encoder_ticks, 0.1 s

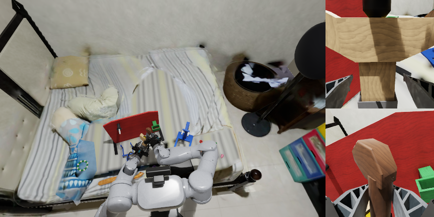R joints -32 -59 -13 -111 80 -31 -58, 452 65 338, 89 38 -26, 26 -88 -40, 23. L joints 110 -60 -71 -110 -7 12 -2, 411 109 220, 84 -39 -39, -49 -85 -20, 67. Camera -106 -20 1524, 55 -4 -84, -10 -99 -2
1687,1380,1897,783,2954,1699,1392,23,3302,1368,1236,798,1963,2190,2025,67

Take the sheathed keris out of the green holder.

1687,1380,1897,783,2954,1699,1392,0,3286,1361,1242,812,1965,2191,2023,27
